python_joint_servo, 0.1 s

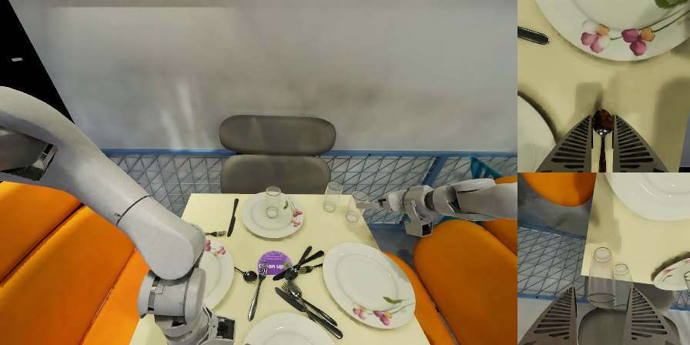R joints 58 -82 -141 -101 -92 11 3, 634 -386 146, 70 19 -69, -27 96 0, 91. L joints -47 35 139 -141 -102 56 38, 203 179 29, 0 10 -99, -100 -2 0, 34. Base. Camera 55 19 692, 81 2 -58, 2 -100 0
right.servo_j([1.011, -1.436, -2.456, -1.757, -1.605, 0.190, 0.047])
right.gripper.move(0.091)
left.servo_j([-0.822, 0.611, 2.428, -2.461, -1.781, 0.972, 0.671])
left.gripper.move(0.034)
base.move(0.000, 0.000, 0.000)

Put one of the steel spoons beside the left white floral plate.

right.gripper.move(0.092)
left.servo_j([-0.822, 0.611, 2.428, -2.461, -1.776, 0.973, 0.671])
left.gripper.move(0.047)
